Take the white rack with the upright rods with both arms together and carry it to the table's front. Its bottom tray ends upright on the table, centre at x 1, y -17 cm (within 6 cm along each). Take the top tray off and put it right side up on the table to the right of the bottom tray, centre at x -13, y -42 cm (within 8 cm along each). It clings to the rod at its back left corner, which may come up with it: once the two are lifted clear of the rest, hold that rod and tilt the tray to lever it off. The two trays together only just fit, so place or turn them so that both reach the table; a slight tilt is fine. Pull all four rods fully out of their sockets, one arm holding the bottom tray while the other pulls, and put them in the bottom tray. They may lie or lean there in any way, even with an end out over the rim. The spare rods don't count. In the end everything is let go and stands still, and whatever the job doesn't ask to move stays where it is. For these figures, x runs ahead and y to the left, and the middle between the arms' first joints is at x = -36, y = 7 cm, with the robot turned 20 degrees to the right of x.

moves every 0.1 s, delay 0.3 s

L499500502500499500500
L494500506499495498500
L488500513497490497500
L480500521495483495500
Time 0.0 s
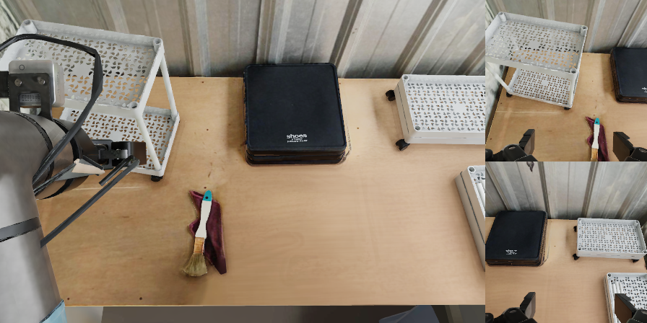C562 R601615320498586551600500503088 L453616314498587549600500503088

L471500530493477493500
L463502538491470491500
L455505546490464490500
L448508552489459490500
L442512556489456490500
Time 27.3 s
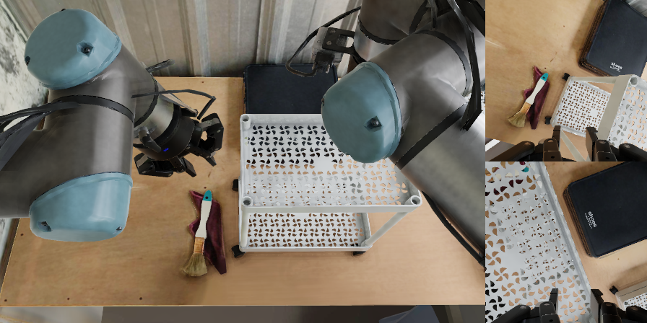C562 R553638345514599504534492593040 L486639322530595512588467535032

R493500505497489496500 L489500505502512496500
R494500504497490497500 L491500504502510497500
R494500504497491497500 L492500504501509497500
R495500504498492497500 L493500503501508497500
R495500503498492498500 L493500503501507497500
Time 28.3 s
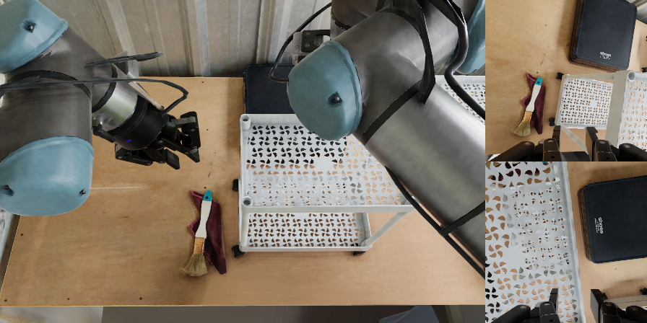C562 R549638348520598501513496599040 L480639324539592507591460514032

R497500502499496499500 L496500501501504499500
R497500501499496499500 L496500501500504499500
R497500501499496499500 L497500501500504499500
R497500501499496499500 L497500502500504499500
R497500501499496498500 L497499502501504498500
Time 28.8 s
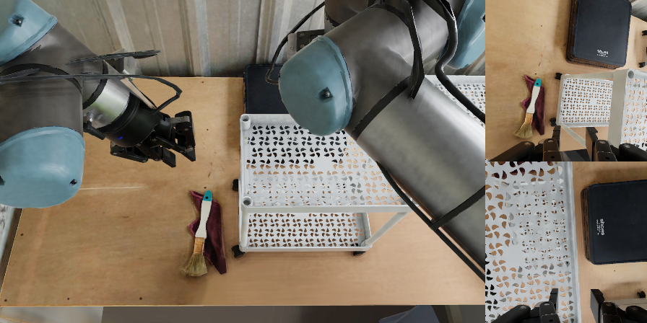C562 R548638348522598501508498600040 L478639325541591506591459508032

R498500502499496498500 L497499502501504498500
R498500502499496498500 L496499502501504498500
R498500502499496499500 L496500502501504499500
R497500501499496499500 L496500501501504499500
R497500501499497499500 L497500501500503499500
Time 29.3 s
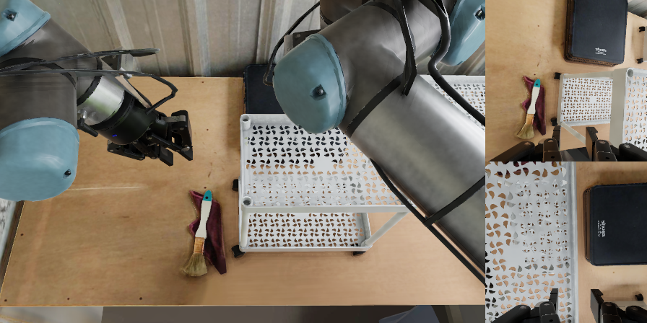C562 R548638349523597500504499600040 L477639326542590505590457504032

R498500501 L498500501
hold
hold
hold
hold
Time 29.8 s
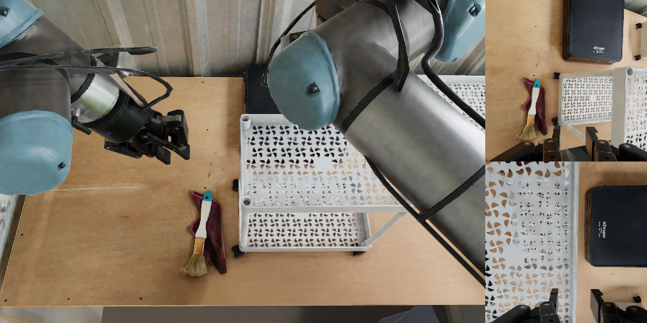C562 R547638349524597500501500600040 L476639326543590504590456501032

L502505502
L505518507
L511537513499501502500
L520561518499501503500
L528583520498501505500
L536601518498501506500
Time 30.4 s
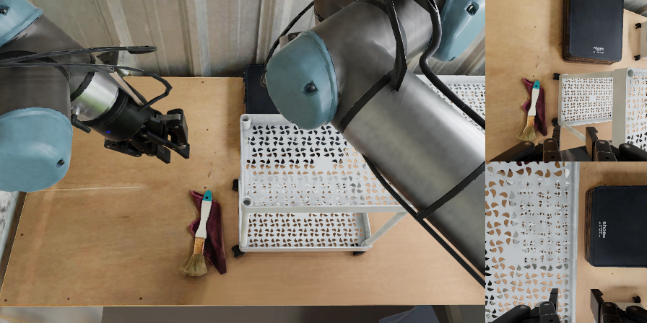C562 R547638349524597500500500600040 L476640327544590503590456501032

L543612512498501506500
L547617503498501506500
L548614494498500506500
L546604487499500505500
L540588483499500504500
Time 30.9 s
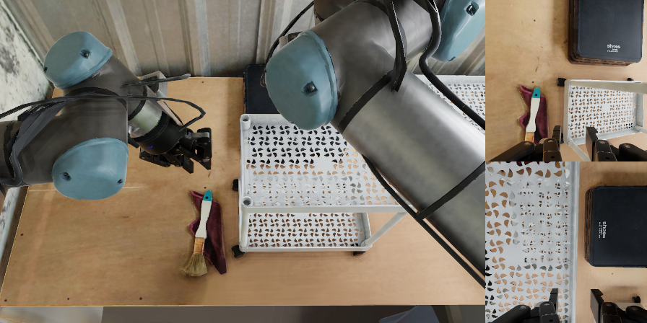C562 R547638349524597500500500600040 L485665333540592501592460500032

L530566483500500503500
L520543487
L511525491
L506513494
L503507496
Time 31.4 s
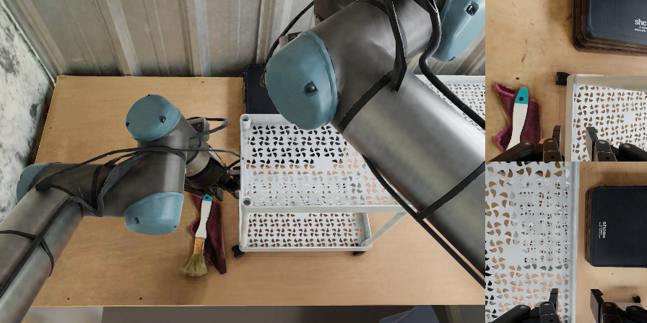C562 R547638349524597500500500600040 L497694330535594500594465501032

L502504497
L501502498
L500502498
L500501499
hold
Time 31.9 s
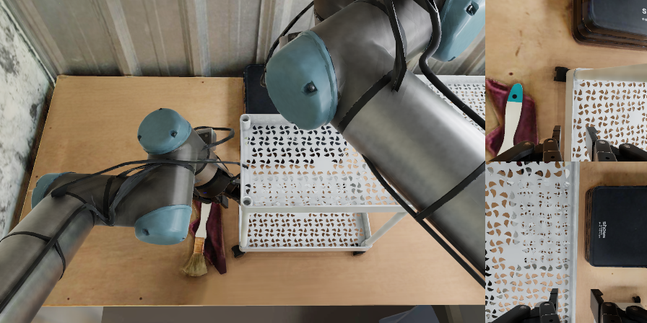C562 R547638349524597500500500600040 L499698329535594501594465500032

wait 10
R500506500 L502505500
R501512500 L505511500
R501517501 L507517500
R502520501 L508521500
R502522501 L508522500
R502522501 L509523500
R502521501 L508521500
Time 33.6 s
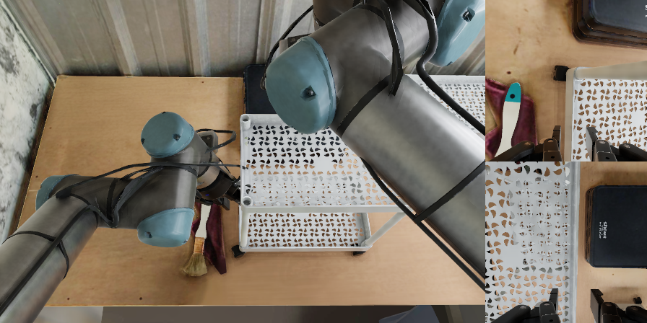C562 R547640349524597500500500600040 L500701329535594501594465500032

R501516501500499500460 L506516500499500500468
R501510501500499500460 L504511500499500500468
R500506501500500500460 L502506500499500500468
R500503500 L501503500
R500501500500500500470 L500501500500500500480
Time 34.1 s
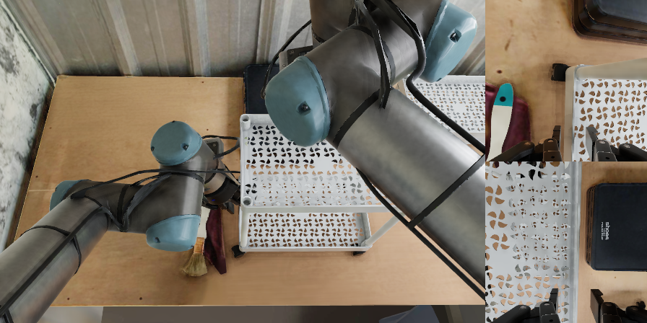C562 R547646350524597500500500600040 L503707329535594500594465501032

R500501500500500500484 L500501500500500500492
L500501500500500500492
L500501500500500500492
hold
hold
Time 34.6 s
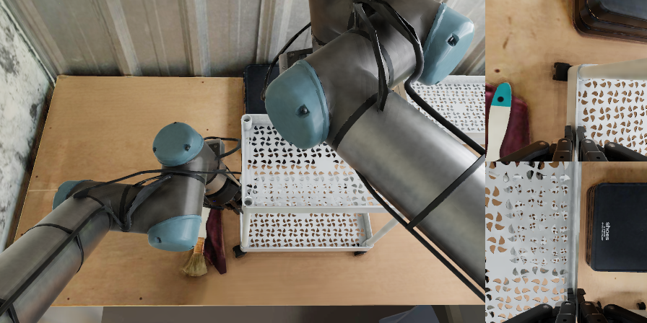C562 R547647350524597500500500600004 L503708329534594500594466501008

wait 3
R498496500500500499496
R497492500
R495488500500500497496
R495489501
R496488501
R498488501
R499487501
R500487501
R500487502
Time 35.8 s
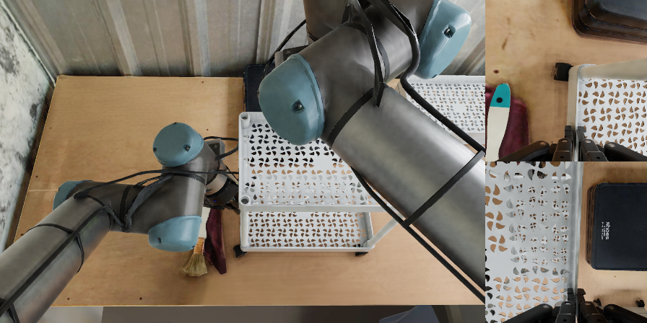C562 R546645349526597500500500600004 L503708329535594500594465500008

R500488501
R500489501
R500490501
R499492501
R499492501
